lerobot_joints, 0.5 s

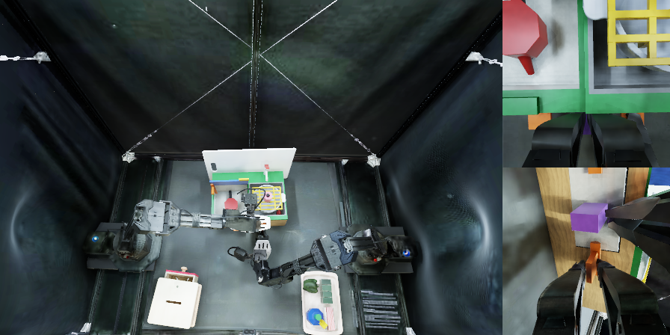R joints 17 38 9 -66 85 52, 72 -48 59, 94 5 -34, 34 0 94, 10. L joints 4 27 -6 19 69 -96, 83 4 80, 29 1 -96, 3 -100 0, 0. Camera -219 17 1239, 44 -1 -90, 1 -100 2
{"right_j1.pos": 16.9, "right_j2.pos": 38.3, "right_j3.pos": 9.1, "right_j4.pos": -66.4, "right_j5.pos": 85.5, "right_j6.pos": 51.8, "right_grip.pos": 15, "left_j1.pos": 3.6, "left_j2.pos": 26.8, "left_j3.pos": -6.3, "left_j4.pos": 18.5, "left_j5.pos": 69.1, "left_j6.pos": -96.3, "left_grip.pos": 0}

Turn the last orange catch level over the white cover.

{"right_j1.pos": 16.8, "right_j2.pos": 38.2, "right_j3.pos": 9.0, "right_j4.pos": -66.4, "right_j5.pos": 85.4, "right_j6.pos": 51.2, "right_grip.pos": 46, "left_j1.pos": 3.6, "left_j2.pos": 26.8, "left_j3.pos": -6.3, "left_j4.pos": 18.5, "left_j5.pos": 69.1, "left_j6.pos": -96.3, "left_grip.pos": 1}
